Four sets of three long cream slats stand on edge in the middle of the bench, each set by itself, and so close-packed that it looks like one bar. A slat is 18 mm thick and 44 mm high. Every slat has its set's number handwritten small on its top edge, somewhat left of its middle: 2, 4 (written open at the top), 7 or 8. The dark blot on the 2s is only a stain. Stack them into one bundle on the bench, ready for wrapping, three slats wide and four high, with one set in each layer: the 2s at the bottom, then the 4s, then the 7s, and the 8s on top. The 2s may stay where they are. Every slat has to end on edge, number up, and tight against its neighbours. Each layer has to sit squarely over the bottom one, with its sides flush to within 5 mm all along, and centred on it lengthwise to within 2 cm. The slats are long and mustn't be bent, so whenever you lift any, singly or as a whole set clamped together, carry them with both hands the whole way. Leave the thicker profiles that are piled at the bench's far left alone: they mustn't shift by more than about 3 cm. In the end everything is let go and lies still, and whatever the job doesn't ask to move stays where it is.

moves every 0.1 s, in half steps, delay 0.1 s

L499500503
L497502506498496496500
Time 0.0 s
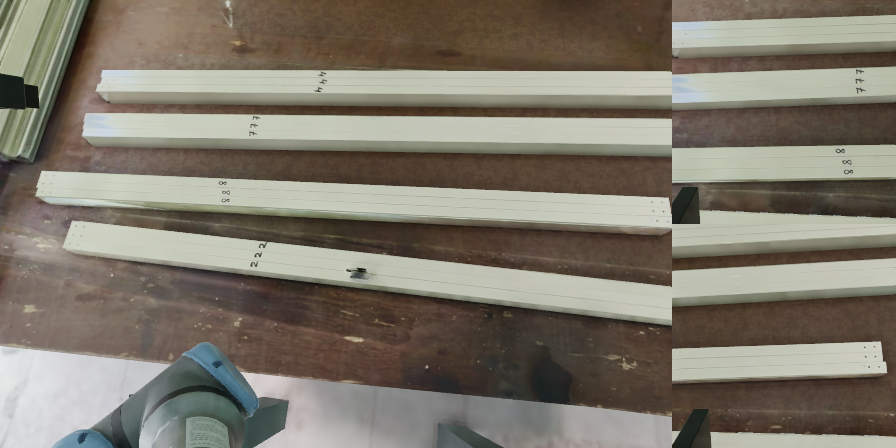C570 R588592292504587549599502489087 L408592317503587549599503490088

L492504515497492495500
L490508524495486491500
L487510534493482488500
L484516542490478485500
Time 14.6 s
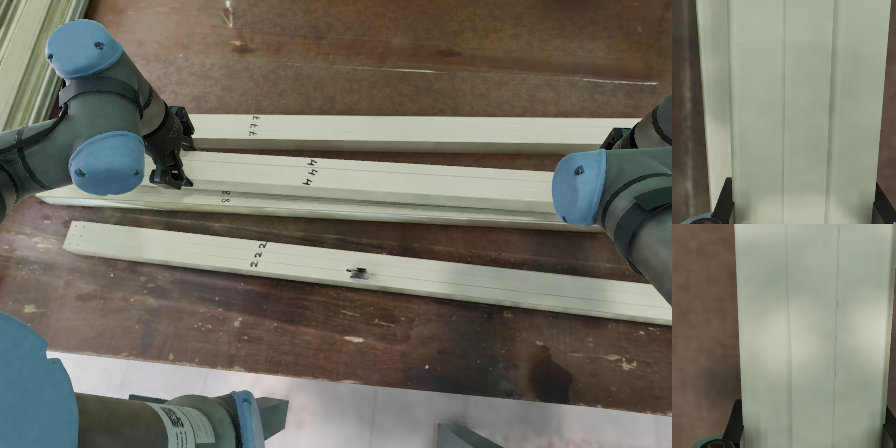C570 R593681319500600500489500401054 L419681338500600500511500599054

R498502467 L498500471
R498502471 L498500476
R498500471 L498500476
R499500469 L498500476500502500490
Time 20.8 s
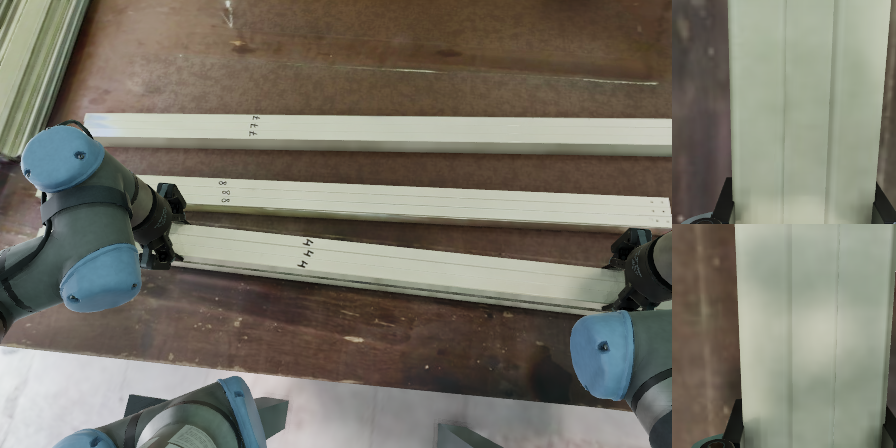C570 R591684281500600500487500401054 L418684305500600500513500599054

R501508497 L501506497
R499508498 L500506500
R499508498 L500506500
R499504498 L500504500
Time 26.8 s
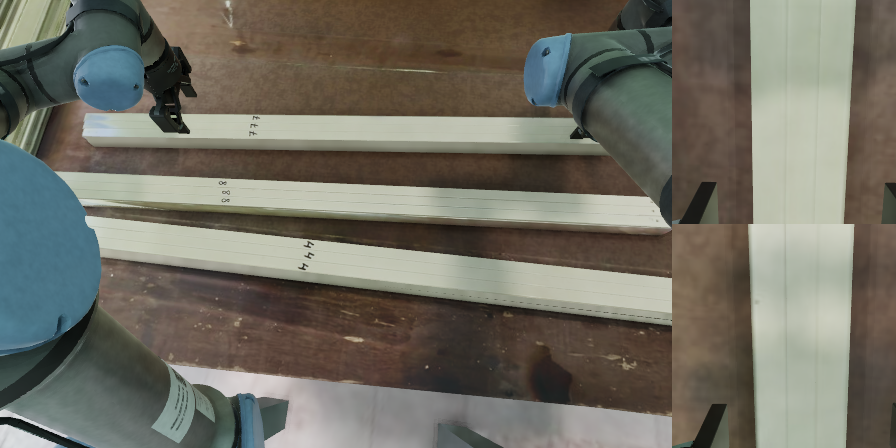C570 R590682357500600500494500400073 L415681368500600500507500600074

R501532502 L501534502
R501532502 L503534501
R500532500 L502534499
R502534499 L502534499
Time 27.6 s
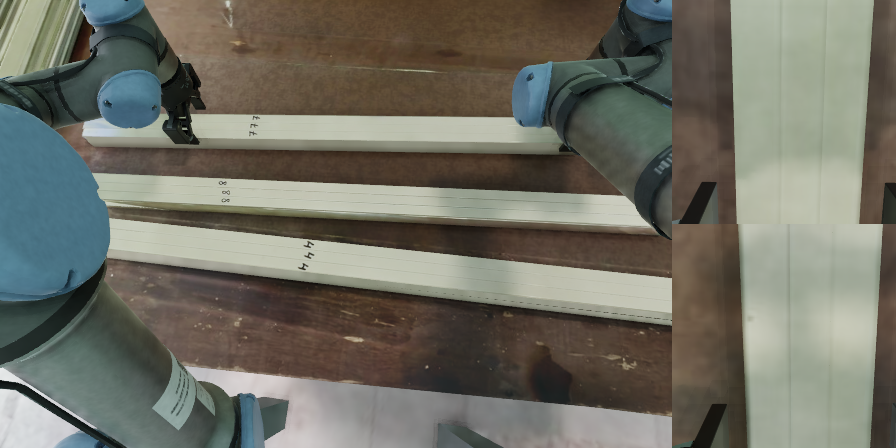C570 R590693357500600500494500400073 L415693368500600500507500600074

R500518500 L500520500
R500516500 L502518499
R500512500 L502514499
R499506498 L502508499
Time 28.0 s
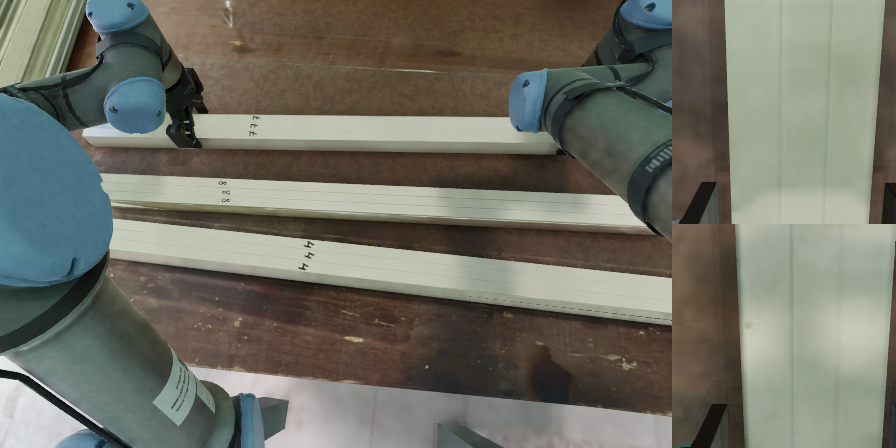C570 R590696357500600500494500400073 L415696368500600500507500600074

R501504497 L502506499
R501502497499500498460 L502502499500500500460
R500498500500500500460 L502500499500500500460
R500498500500500500460 L500498500500500500460
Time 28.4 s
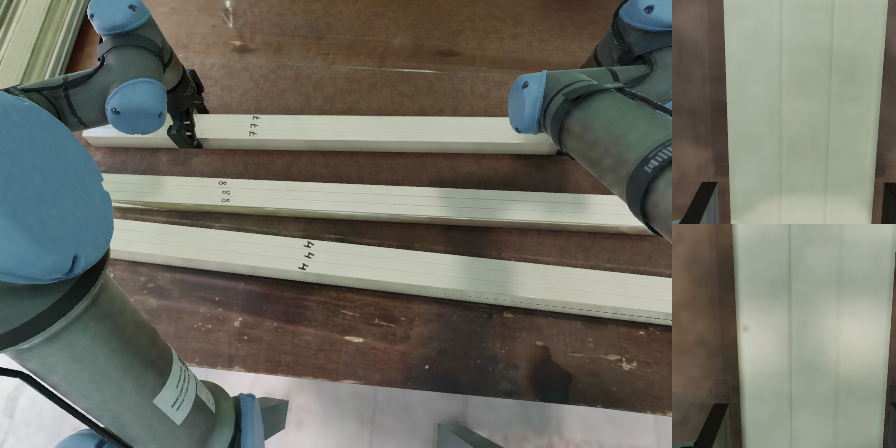C570 R590697357500600500493500400064 L416697368500600500507500600066

R498496501500500500460 L500496500500500500460
R498496501500500500460 L500496500500500500460
R498494501500500500460 L500494500500500500460
R497484499500500500460 L500484500500500500460
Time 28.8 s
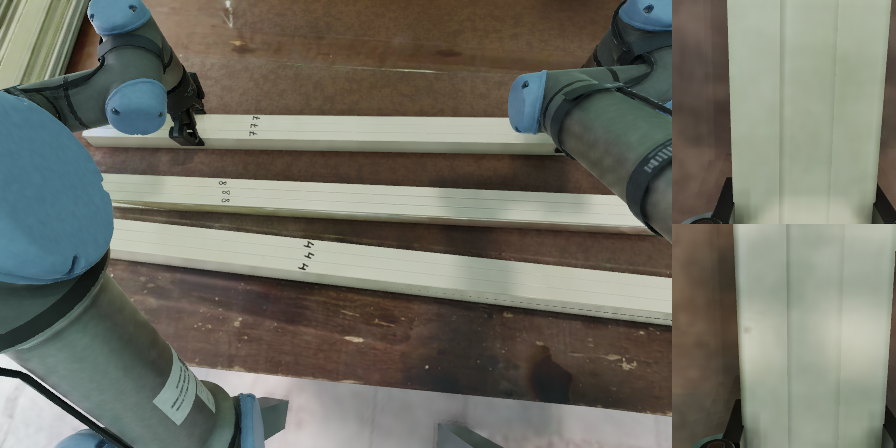C570 R591697357500600500493500400054 L416697368500600500507500600054

R498472496 L499472498
R498466492 L499466494
R498468488 L499468489
R499472480 L500474484
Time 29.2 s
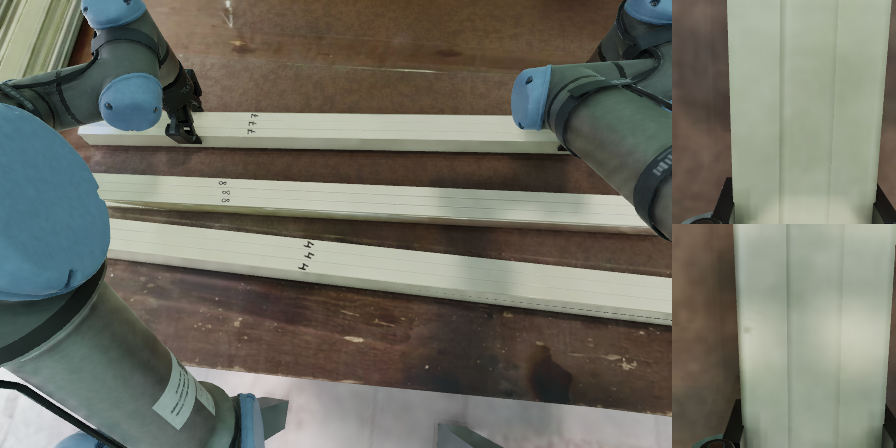C570 R591693356500600499493499400054 L416693367500600500507500600054

R498474476 L501478481
R499476473 L500478479
R498476474 L500478479
R498476474 L500476479
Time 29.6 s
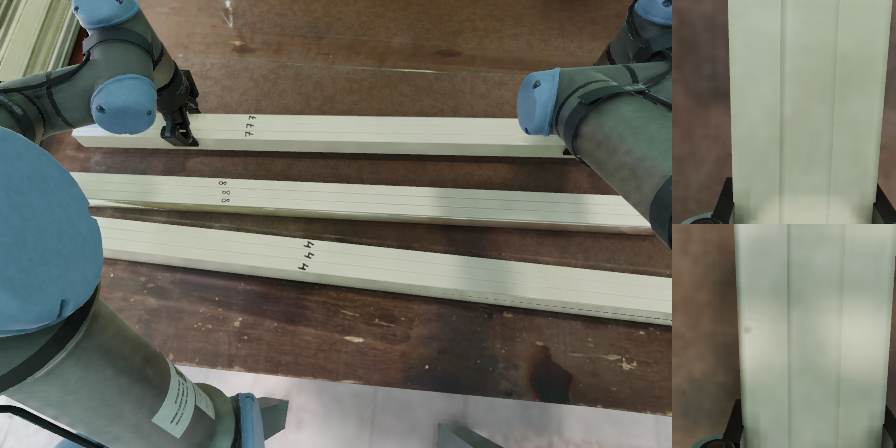C570 R591689351500600499493499400054 L416689363500600500507500600054

R498476476 L500478479
R498476474500502500490 L500478479
R499478478 L500480482500502500490
R498478476 L500478482
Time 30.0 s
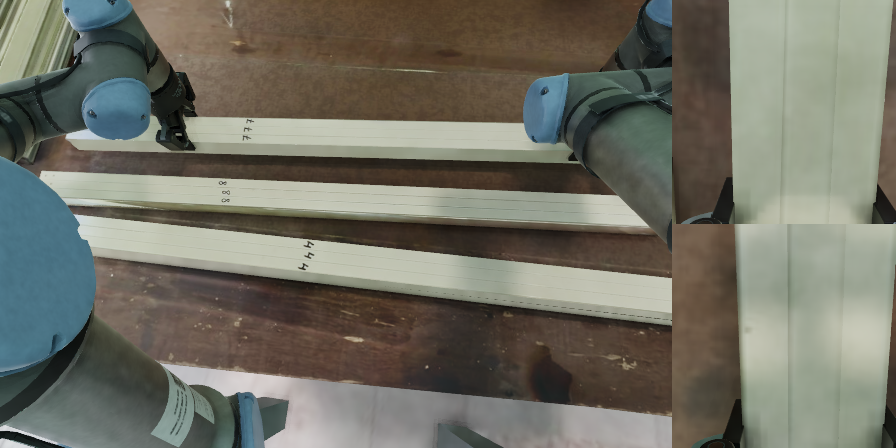C570 R591686346500600499493499400054 L416686359500600500507500600054

R498478476 L501478481
R498476474 L500478479
R498476476 L500478479
R498476476 L499478478
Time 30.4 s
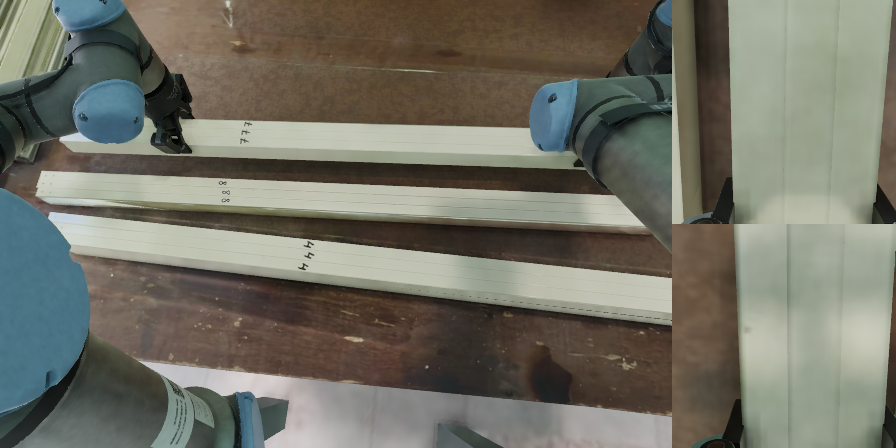C570 R591682342500600499492499400054 L416682356500600499507501600054

R498476474 L500478479
R498476474503502501490 L500478479
R498478476 L500480482502502499490
R499478478 L500480479
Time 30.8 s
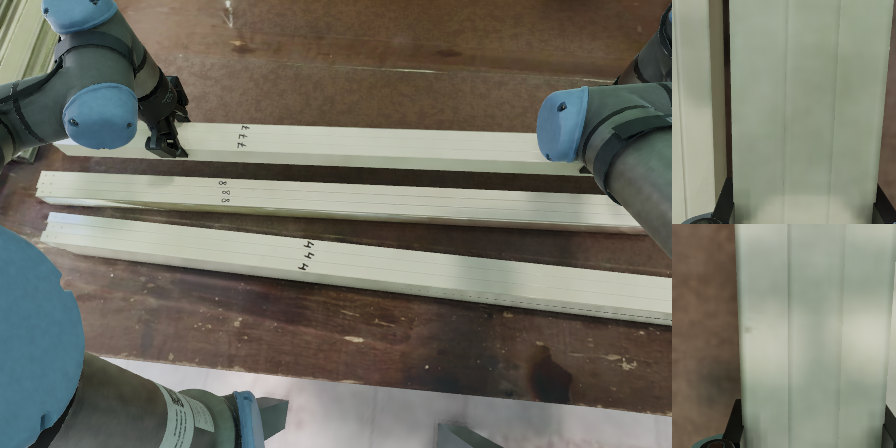C570 R591679337500600500492500400054 L416678352500600500508500600054

R499478478 L500480479
R500478475 L500478479
R500478475 L500478479
R500476475 L500478479
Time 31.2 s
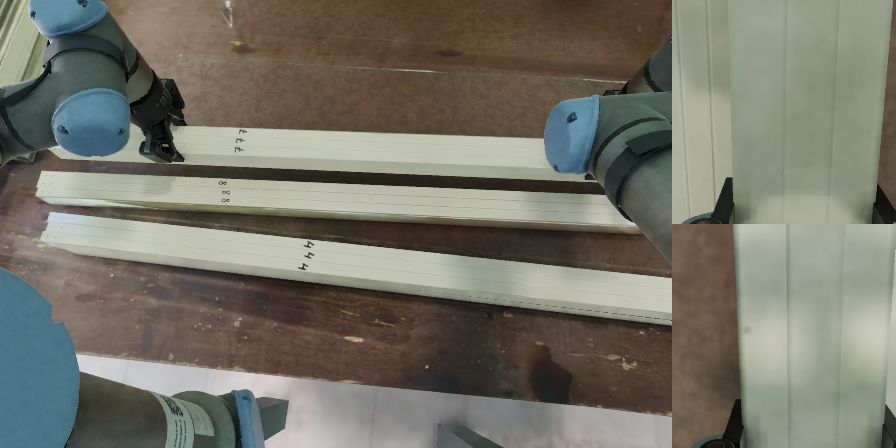C570 R591675332500600500491500400054 L416675348501600500508500600054

R499476473 L500478479
R499476473 L500478479500502500490
R499480478 L500482482
R498488488 L499490489
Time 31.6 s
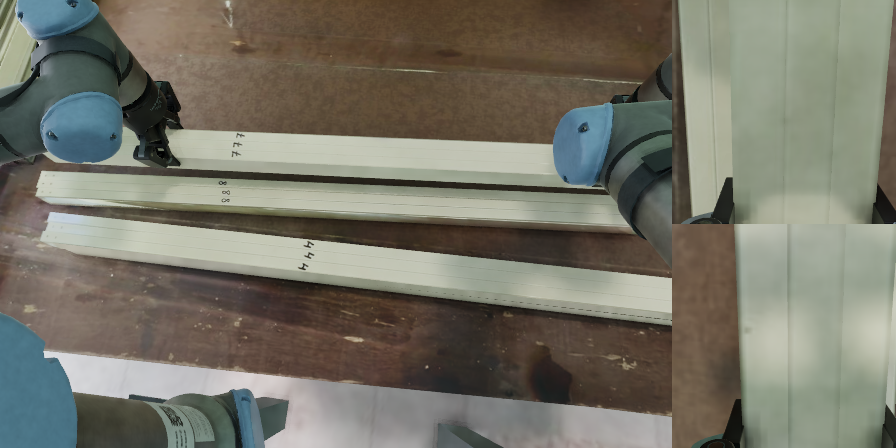C570 R591672328500600500491500400054 L416672344501600500509500600054

R498494496 L501496497
hold
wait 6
R499500489 L501500488
R499500478500502500490 L500500479
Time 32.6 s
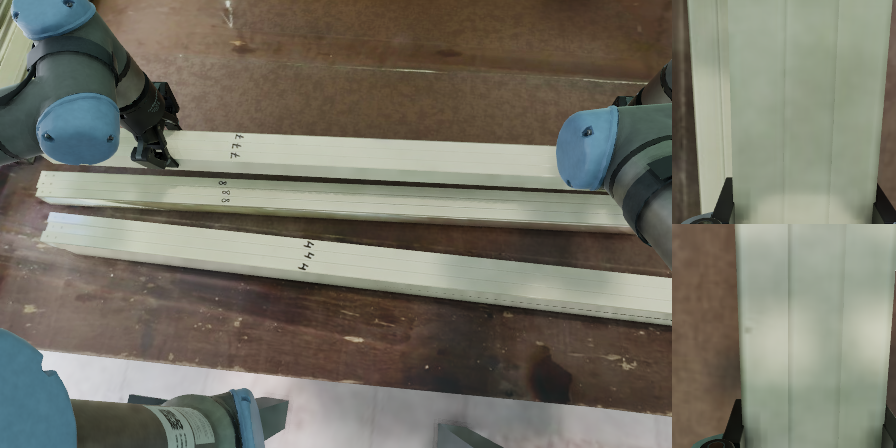C570 R591671326500600500491500400054 L416671343501600500509500600054

R498500467 L501500472
R499500469 L502500474
R501500468 L501500472
R499500469 L501500472500502500490
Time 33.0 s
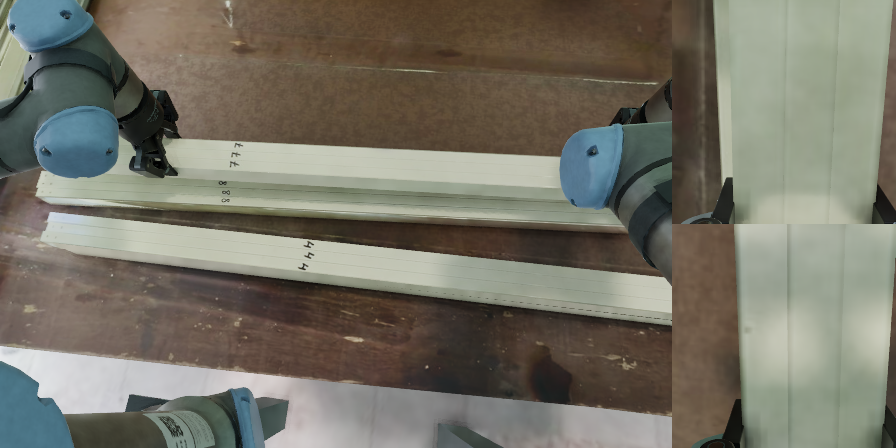C570 R591671321500600500490500400054 L417671338500600500509500600054

R500500466 L501500472
R500500470 L500500475
R500500470500502500490 L500502475
R500500470 L500502475
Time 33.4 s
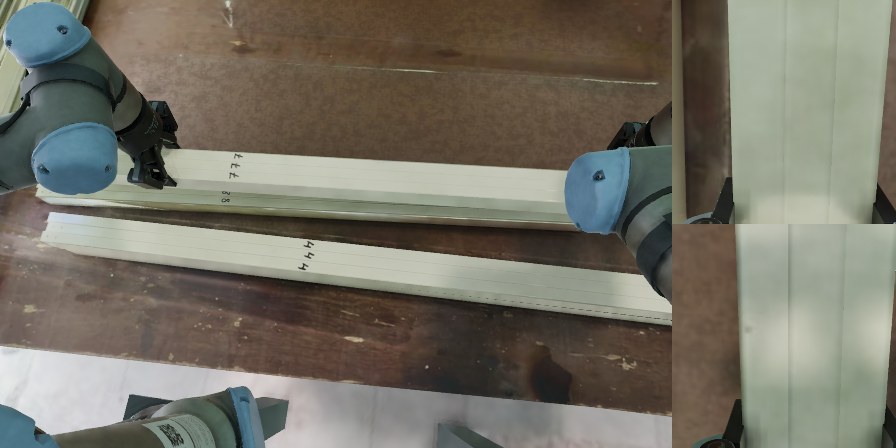C570 R591671315500600500490500400054 L417670334500600500510500599054

R501502468 L501502472
R501502468 L501500472
R501500468 L501500472500502500490
R500500466 L501500472
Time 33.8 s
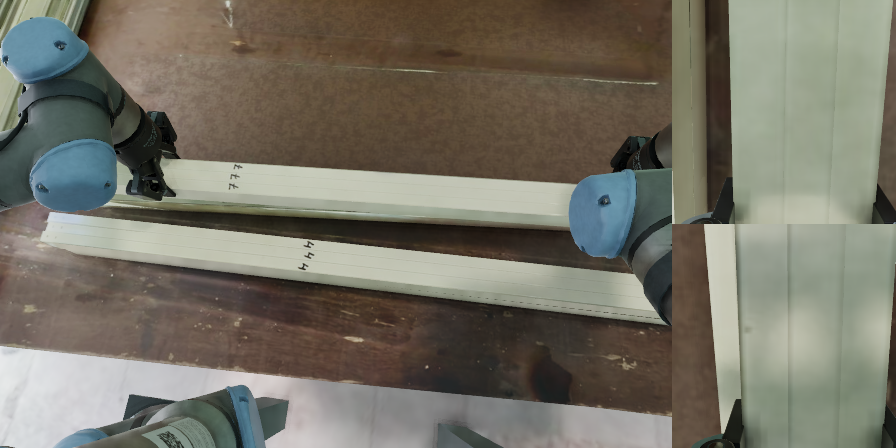C570 R591671309500600500489500401054 L417671329500600500510500599054

R498500467 L501500472
R499502469500502500490 L500502475
R500500470 L500502475
R499502469 L501502472
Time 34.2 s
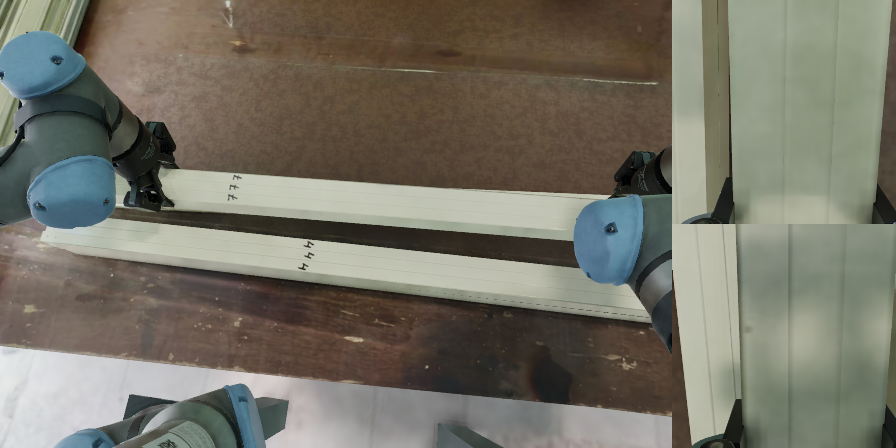C570 R591670304500600500489500401054 L417670324500600500511500599054

R501500468 L501500472
R501502468 L501502472
R501500468 L503502471500502500490
R500502466500502500490 L503502471
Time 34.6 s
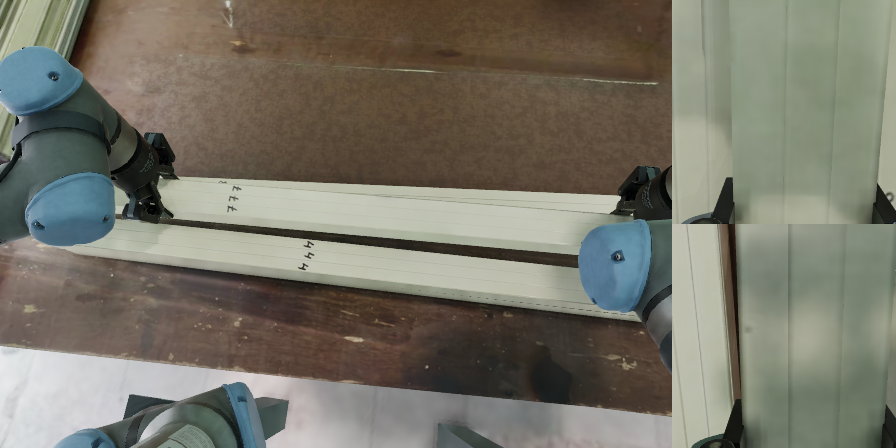C570 R591670298500600500489500401054 L417670319500600500511500599054

R500500466 L501500472
R499502469 L500502475
R501500472 L502502474
R501502472 L501502477
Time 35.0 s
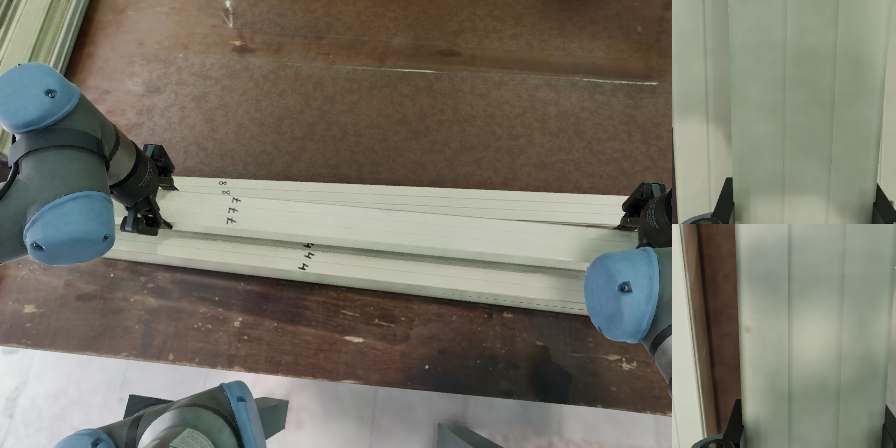C570 R591670292500600501488501401054 L418670314500600500512500599054

R499502473498502501490 L501502477
R500502475 L500502479
R499502478 L501502481500502500490
R500502479 L502502483
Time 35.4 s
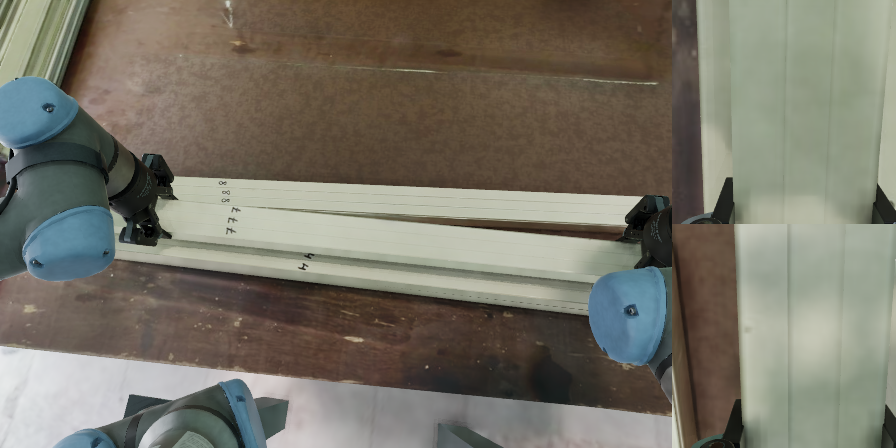C570 R591670288500600500487500401054 L418671311500600500512500599054

R501502481 L500502484
R500502484 L501502486
R499502485 L500502487
R500502487 L501502488
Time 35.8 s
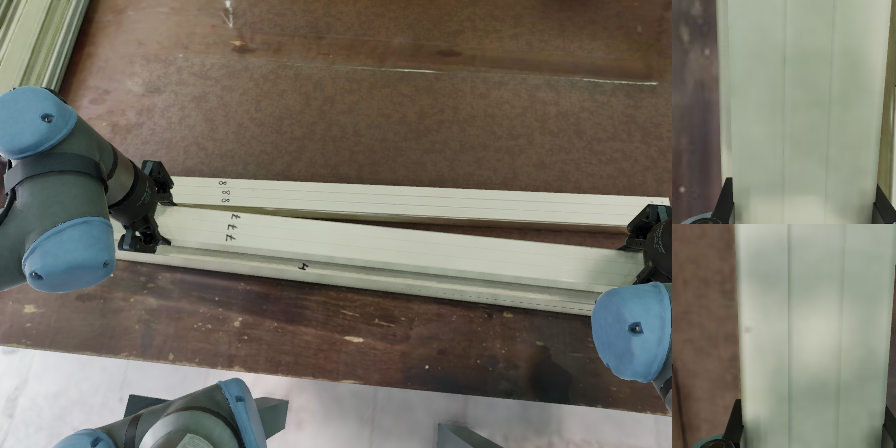C570 R591671285500600500487500401054 L418671308500600500513500599054

R500502491 L501502493
R501504493 L502504495
R501506493 L501506493
R500506491 L501508493
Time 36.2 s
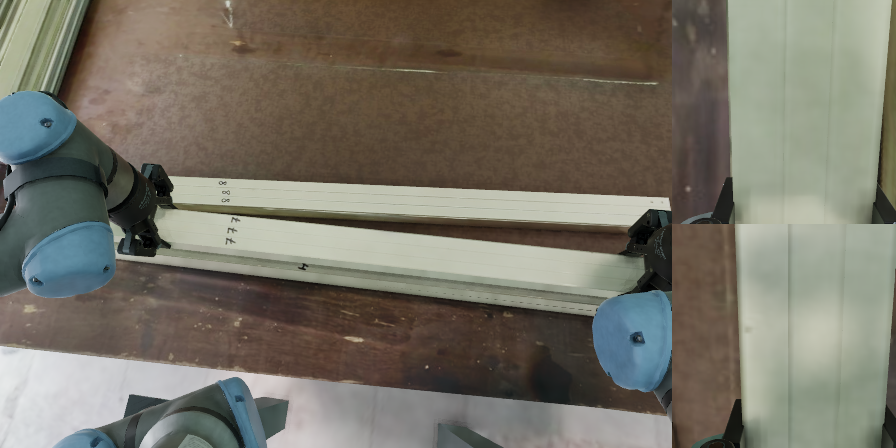C570 R591671283500600500487500401054 L418671307500600500513500599054

R501506493 L501506493
R501506493 L502506495
R500506496 L502504495
R500504496 L500506496
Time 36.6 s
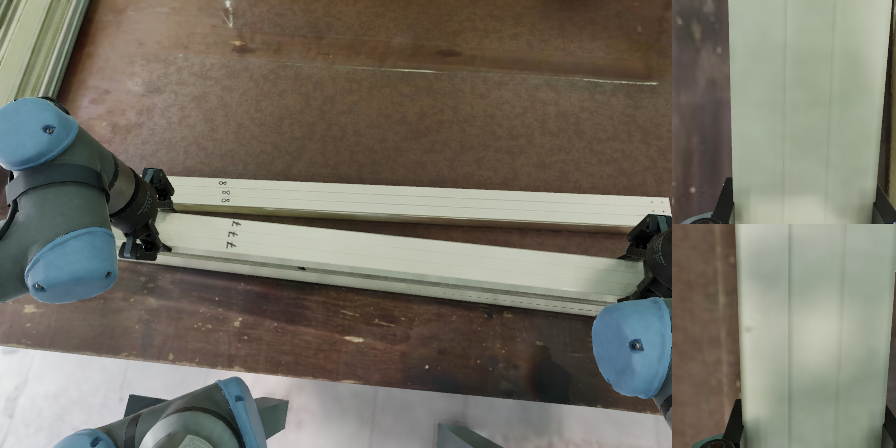C570 R591672282500600500487500401054 L418672306500600500513500599054

R500504496 L500504496
R500502496 L501504497
R501504497 L501504497
R501506497 L501506497
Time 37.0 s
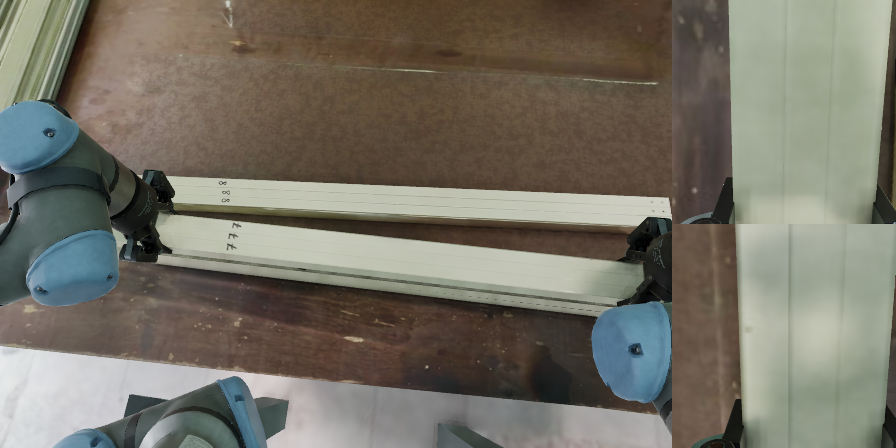C570 R591672281500600500487500401054 L418672305500600500513500599054

R499508498 L501508497
R499508498 L502508499
R499508498 L500508500
R499508498 L501508497
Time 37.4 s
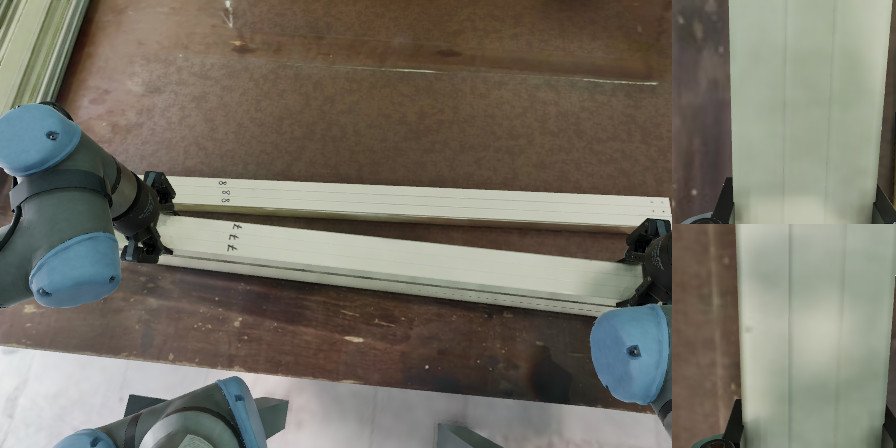C570 R591673281500600500487500401054 L418673305500600500513500599054

R500508500 L501508497
R500506500 L501508497
R500504500 L502504499
L502504499
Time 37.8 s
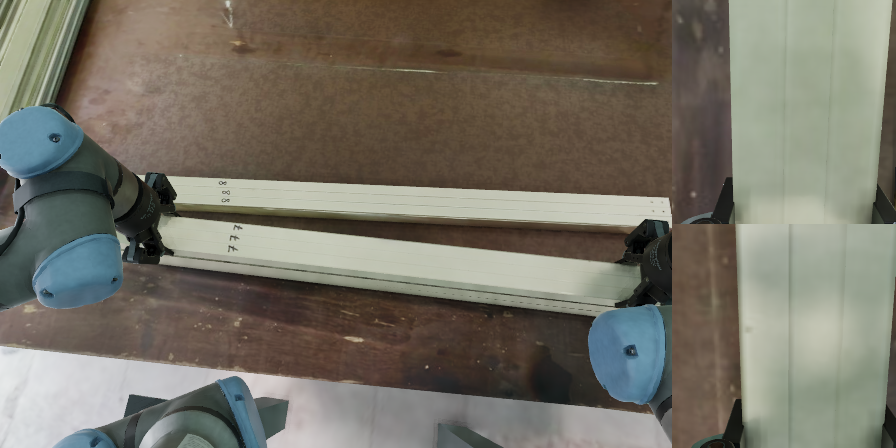C570 R591674281500600500487500401054 L418674305500600500513500599054

hold
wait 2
R499502498500502500520 L502502499499502498520
R499502498500502500520 L502502499499502498520
R500502500500502500520 L501502497499500498520
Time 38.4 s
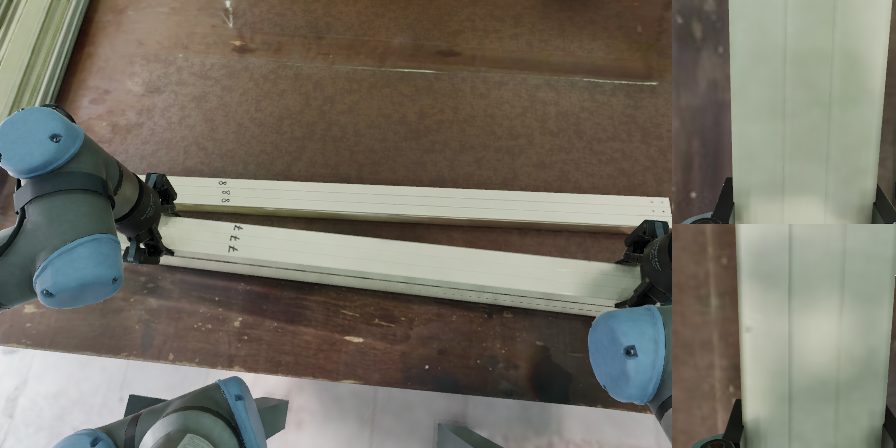C570 R591674281500600500487500401057 L418674305500600500514500599057

R502502499500500500513 L499500498500498500515
R502490499 L497488499
R502478499 L499478498
R502468499 L500470500
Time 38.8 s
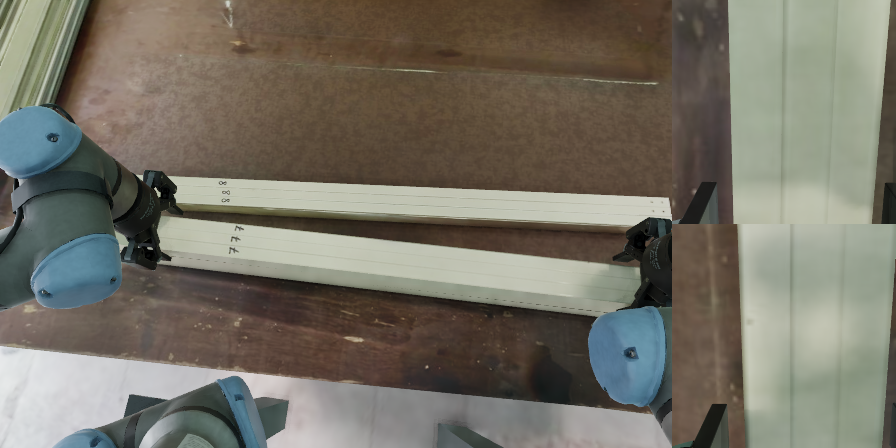C570 R591673281500600500487500401073 L418673305500600500513500599074

R502468499 L500470500
R502468499 L500468500
R502470499 L499468498
R502470499 L499468498
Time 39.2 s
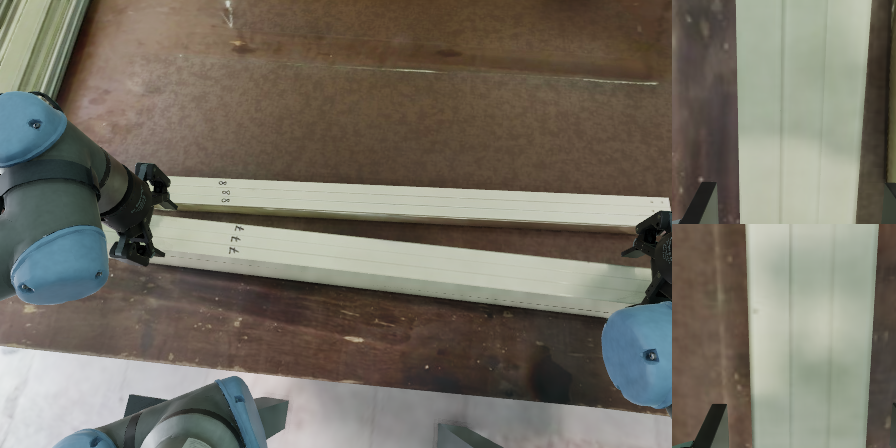C570 R591667281500600500487500401073 L418667305500600500513500599074

R502476499 L498476501
R502486499 L498486501
R502496499
hold
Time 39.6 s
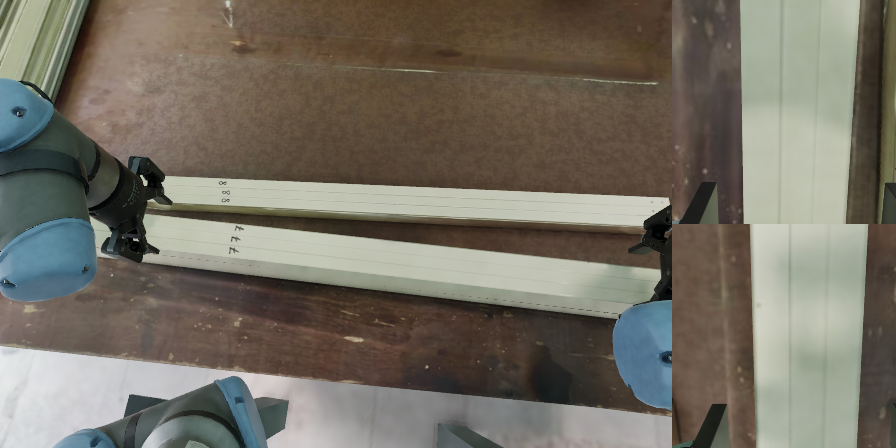C570 R591663281500600500487500401073 L418663305500600500513500599074

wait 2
L497500515
L493500556500498500500
L489504606500494500500
L488514635498492501500
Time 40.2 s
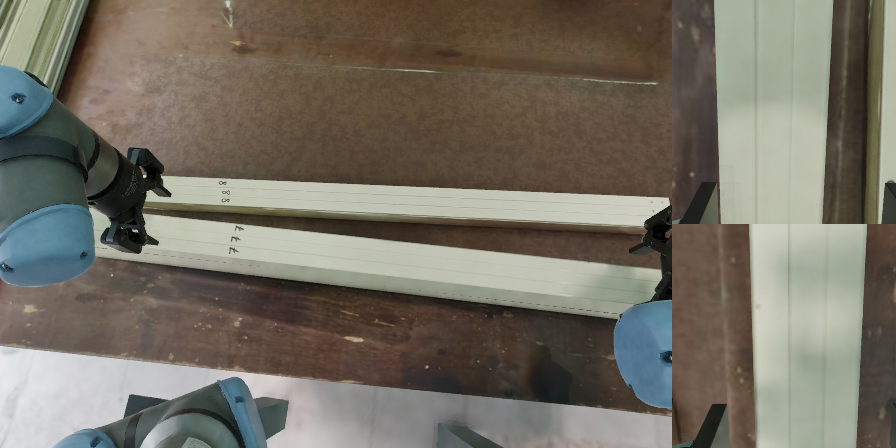C570 R591663281500600500486500401073 L417663311500600500512499599074

L492522634498492501500
L496522595
L499514546
L500506509
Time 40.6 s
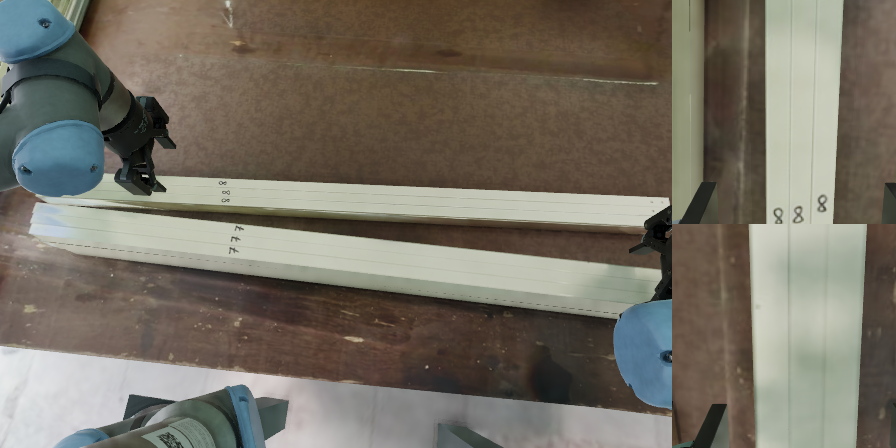C570 R591663281500600500486500401073 L416666332500600500508500600074

hold
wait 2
R492498523
R466496581500498500500
R430498653500494500500
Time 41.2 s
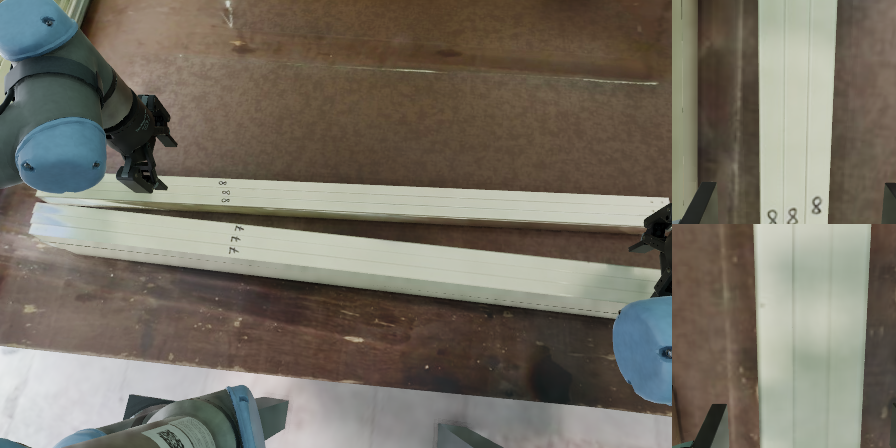C570 R590663283500600500486500401073 L416666332500600500508500600074

R400512694500492500500
R390524685500492500500
R415528629500494500500
R457516559
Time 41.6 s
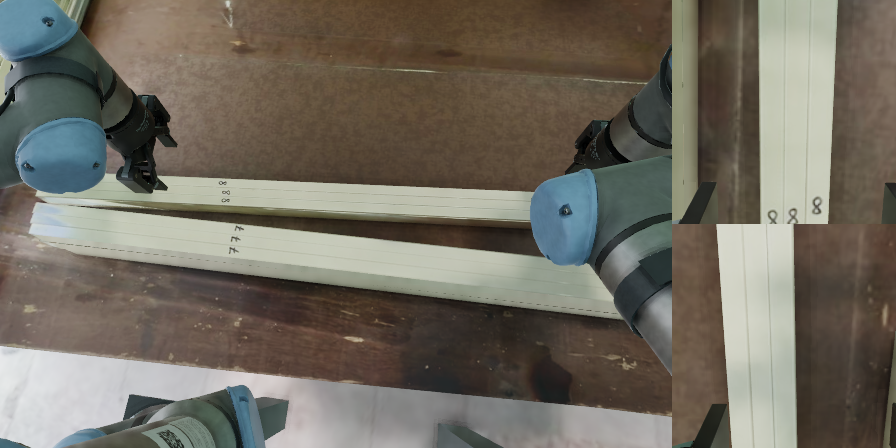C570 R574665315500600500491500400073 L416666332500600500508500600074

R490506515
hold
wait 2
R498512501 L501512502
R498524501 L499524503
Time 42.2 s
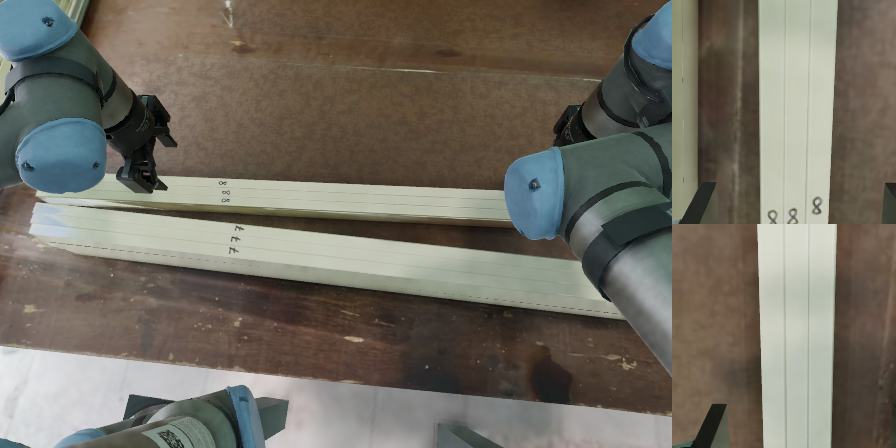C570 R571666320500600500492500400073 L416666332500600500508500600074

R500534500 L501532502
R500534500 L501534502
R499534498 L501534502
R501532497 L501532502
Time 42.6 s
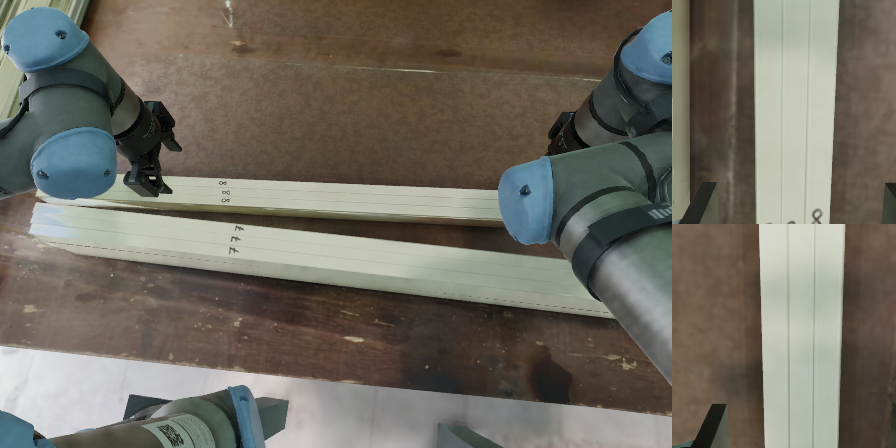C570 R570672320500600500492500400073 L416672333500600500508500600074

R501532497 L500530500
R500532500 L500532500
R499534498 L500534500
R499534498 L500534500
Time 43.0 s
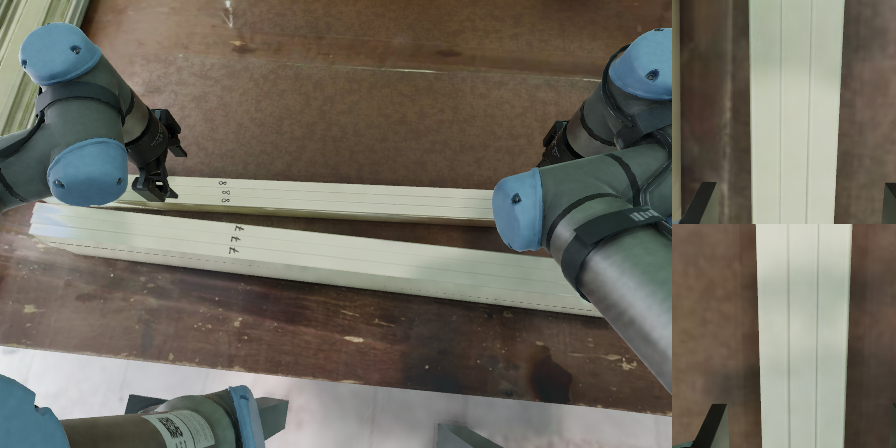C570 R570677320500600500492500400073 L416677333500600500508500600074

R501534497 L500534500
R499534498 L500534500
R501534497 L500536500
R501530497 L500532500
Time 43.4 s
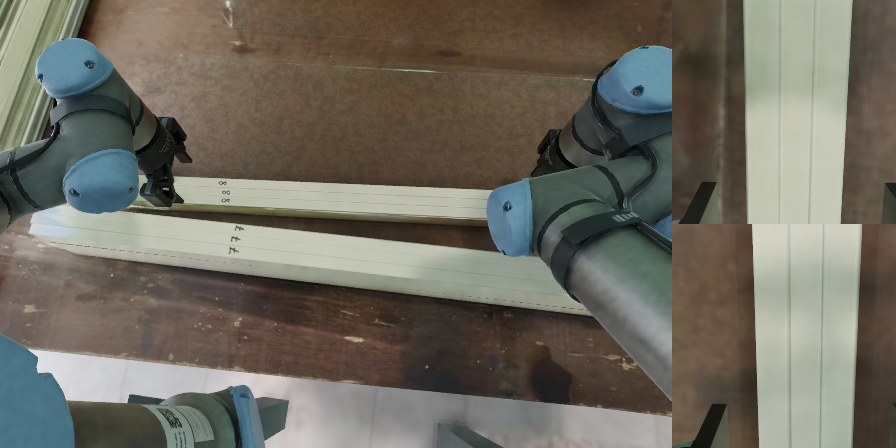C570 R570683320500600500492500400073 L416683333500600500508500600074

R499530498 L502532499
R499532498 L502532499
R499536498 L502534499
R501534497 L500534500
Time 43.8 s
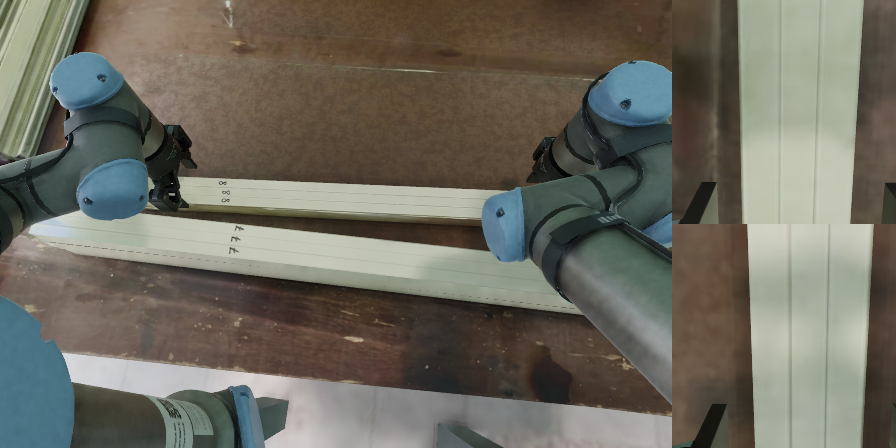C570 R570689320500600500492500400073 L416689333500600500508500600074

R501534497 L500534500
R499524498 L500524500
R499520498 L500520500
R499516498 L500516500
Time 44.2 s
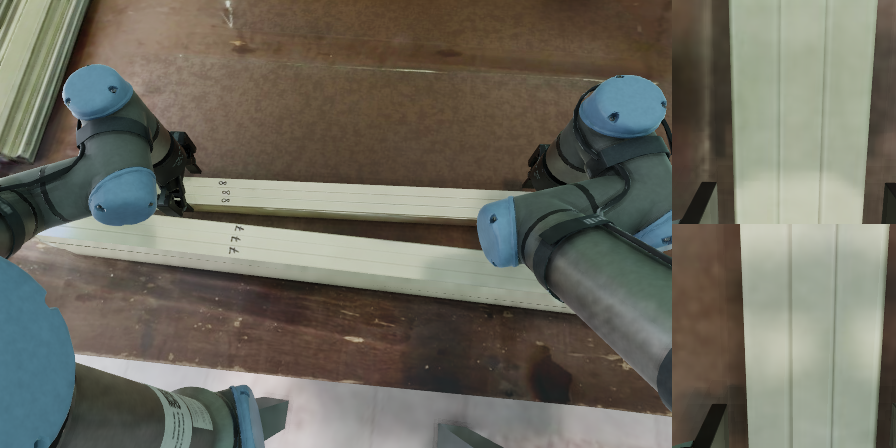C570 R570694320500600500492500400073 L416694333500600500508500600074

R501516497 L501518497
R501512497 L501512497
R499508498 L500508500
R499506498 L500506500
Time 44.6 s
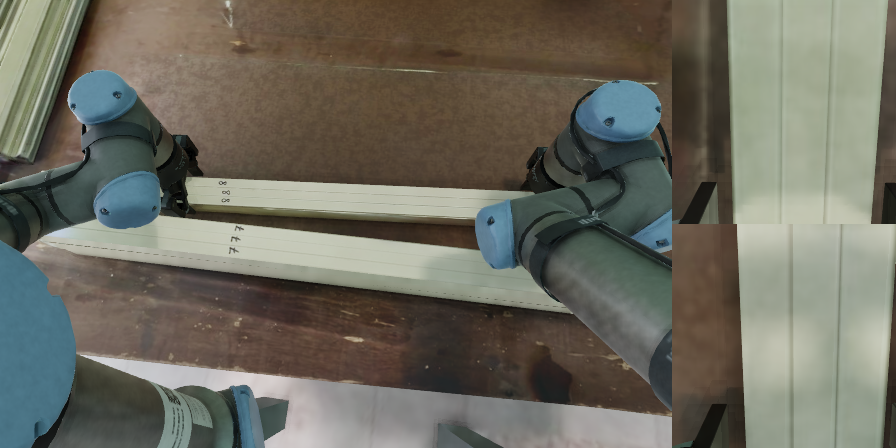C570 R570696320500600500492500400073 L416696333500600500508500600074

R499502498500500500460 L500502500500500500460
R499498498500500500460 L500498500500500500460
R501498497500500500460 L500496500500500500460
R499496498500500500460 L500496500500500500460
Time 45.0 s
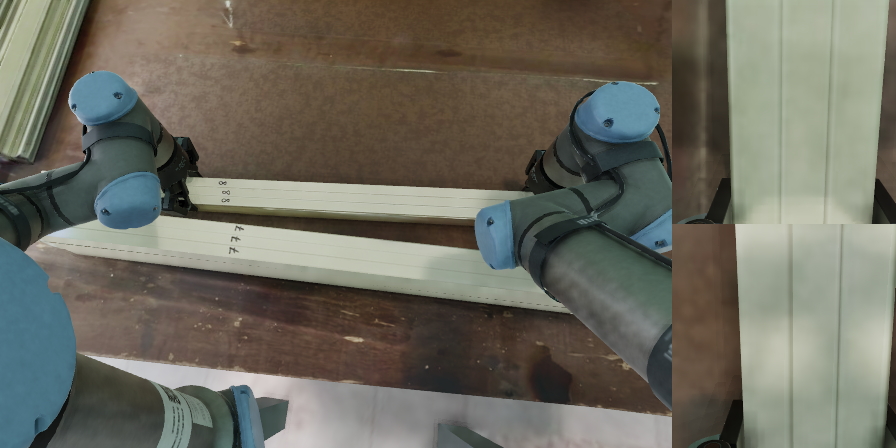C570 R571697320500600500492500400055 L416697333500600500508500600056

R500496500500500500460 L501496502502500499460
R500494500500500500460 L499496503500500500460
R501484497500500500460 L501484502500500500460
R501472497 L500472500
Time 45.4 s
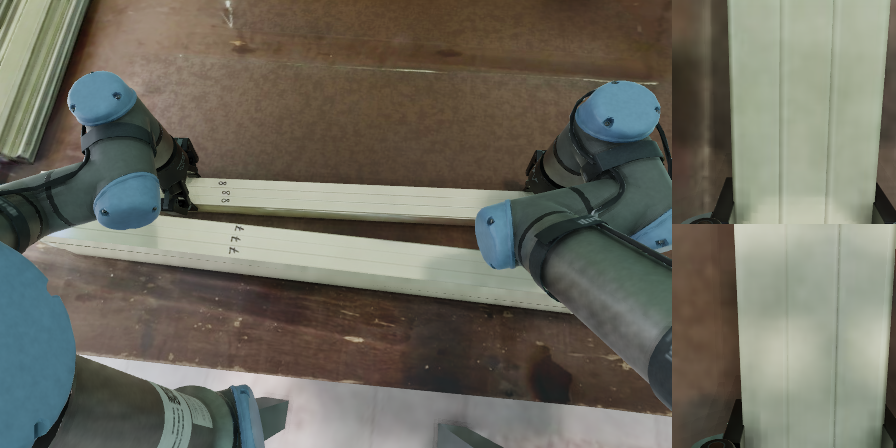C570 R571696320500600500492500400054 L416696333500600500508500600054

R501466497 L502466499
R504466495 L504468498
R504468491 L506470494
R506466490 L505468493
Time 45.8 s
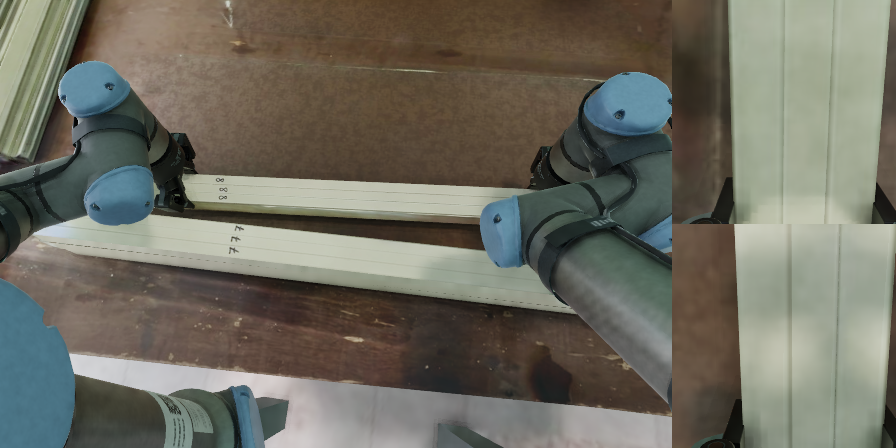C570 R571691319500600500492500400054 L417691332500600499508501600054

R506468490 L505468493
R507468487 L508468494
R507468487 L508468494
R507466487 L506468494
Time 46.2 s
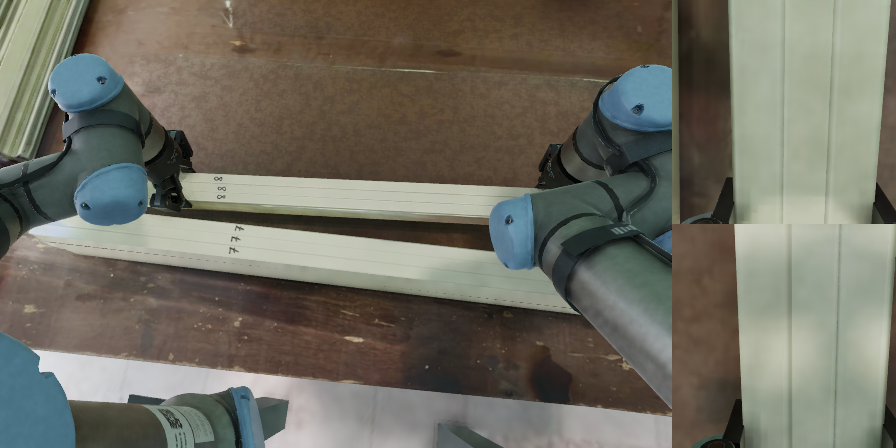C570 R572686317500600500491500400054 L418685330500600499508501600054

R506470490 L506472494
R506470490 L506470494502502499490
R506470490500502500490 L506470494
R505468488 L506468494
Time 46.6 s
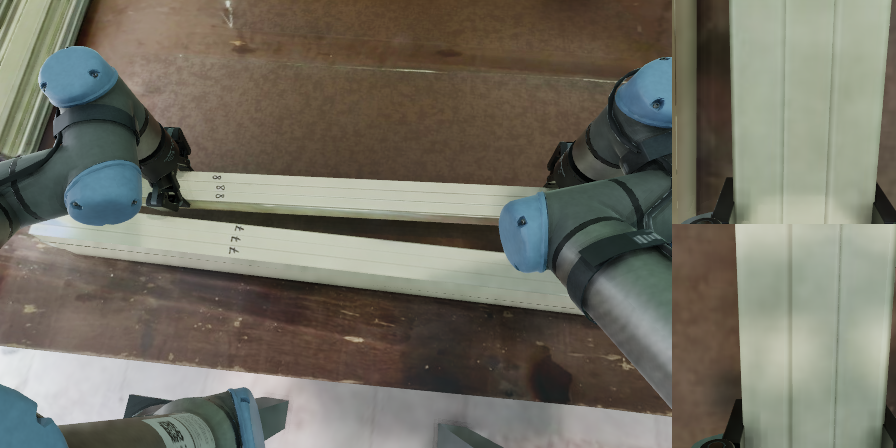C570 R573680315500600500491500400054 L419680328500600500509500600054

R505468488 L506468494
R507468487 L507468492
R507468487 L507468492
R508468489 L507468492
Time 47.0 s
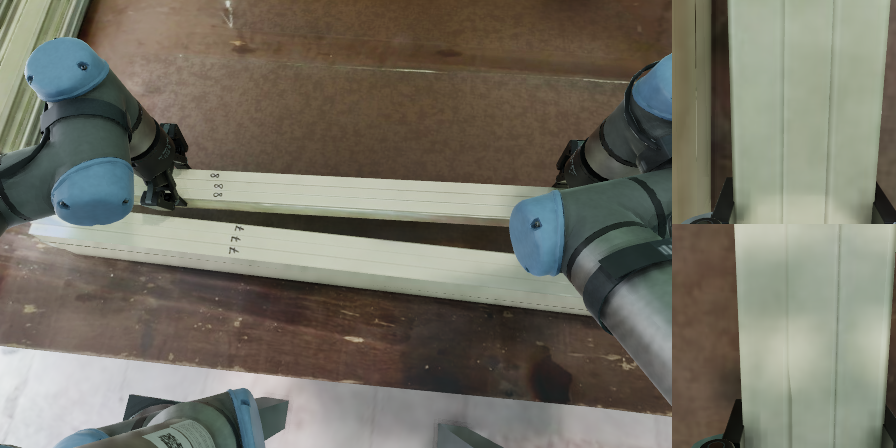C570 R575675312500600499491499400054 L420675327500600500509500600054

R506470490 L506470494
R506470490 L506470494
R505470488 L506470494
R508468489 L508468494
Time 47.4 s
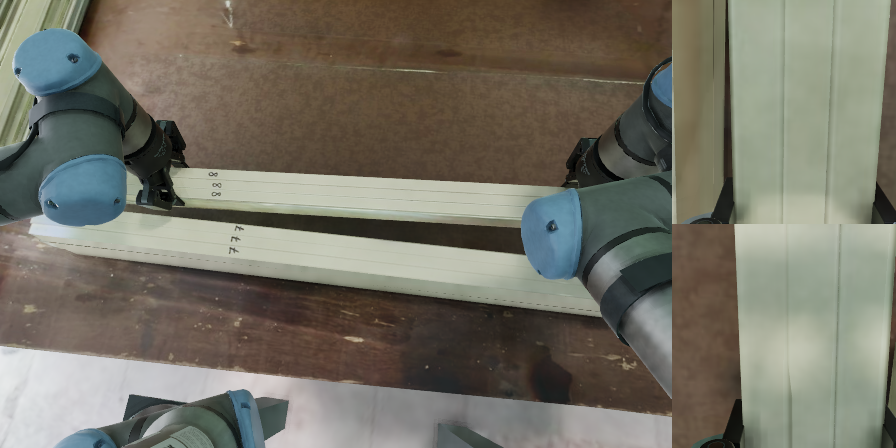C570 R576670310500600499491499400054 L421670325500600500509500600054

R507468487 L508468494
R507468487 L508468494
R505468488502502499490 L505468493
R505468488 L507468492500502500490
